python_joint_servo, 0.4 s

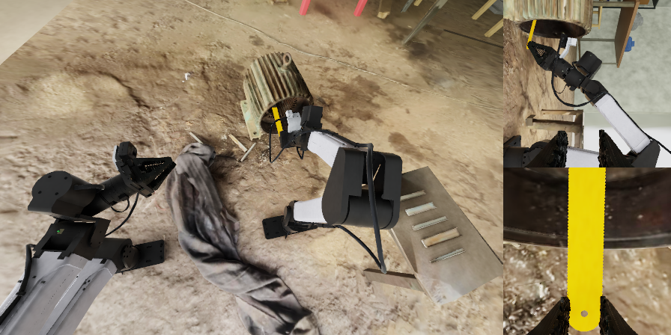R joints -17 81 40 -14 -14 -15, 335 -323 71, 60 7 -80, 5 -100 -4, 22. L joints -14 31 15 16 51 -90, 185 80 247, 41 -91 0, 1 0 100, 23. Camera -43 -46 651, 41 -18 -90, -20 -97 10
right.servo_j([-0.288, 1.411, 0.690, -0.242, -0.246, -0.255])
right.gripper.move(0.022)
left.servo_j([-0.246, 0.536, 0.253, 0.280, 0.888, -1.574])
left.gripper.move(0.023)

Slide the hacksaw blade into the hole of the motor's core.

right.servo_j([-0.284, 1.451, 0.718, -0.183, -0.220, -0.259])
right.gripper.move(0.000)
